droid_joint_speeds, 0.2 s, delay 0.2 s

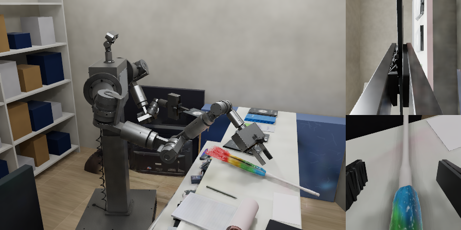R joints 165 -57 -84 -59 -20 88 13, 853 -721 406, 58 -47 -67, -63 -77 0, 62. L joints 62 96 -30 -95 38 50 42, 509 -68 403, 74 -68 0, 0 0 -100, 3. Torso joints 170. Base. Camera 489 -1938 1054, -4 94 -34, 100 4 0

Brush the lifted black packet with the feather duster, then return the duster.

[0.03, 0.00, 0.15, 0.32, -0.12, -0.32, 0.02, 0.47, 0.00, 0.00, 0.00, 0.00, 0.00, 0.00, 0.00, 1.00, 0.000, 0.000, 0.000, 0.00]
